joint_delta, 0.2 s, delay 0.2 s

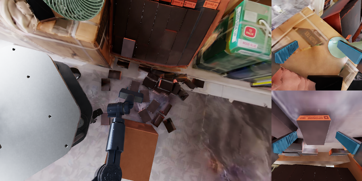R joints 140 -86 -12 48 54 -31 21, 486 -154 44, 31 29 -91, -69 72 -1, 92. L joints -78 50 73 -135 -86 38 -77, 463 394 562, 58 -2 -81, 0 -100 2, 92. Camera 439 -212 866, 7 5 -100, 86 -51 4

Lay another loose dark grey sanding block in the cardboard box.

R500497499495509502492501 L500500500500500500500499
